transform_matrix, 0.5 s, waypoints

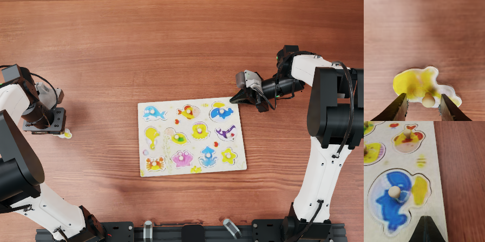R 373 -133 21, -6 83 -55, 100 2 -8, 0. L 293 383 24, 0 -1 -100, -4 -100 1, 30. Camera 12 19 880, 33 0 -94, -2 -100 -1
right matrix: 0.055 0.997 -0.059 0.373 0.554 0.018 0.832 -0.133 0.830 -0.079 -0.552 0.021; gripper: 0.000
left matrix: 0.999 -0.037 -0.001 0.293 -0.037 -0.999 -0.006 0.383 -0.001 0.007 -1.000 0.024; gripper: 0.030

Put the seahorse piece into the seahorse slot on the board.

right matrix: 0.080 0.992 -0.101 0.360 0.632 0.028 0.774 -0.141 0.771 -0.126 -0.625 -0.003
left matrix: 0.999 -0.037 -0.024 0.290 -0.037 -0.999 -0.018 0.380 -0.024 0.019 -1.000 0.019; gripper: 0.025
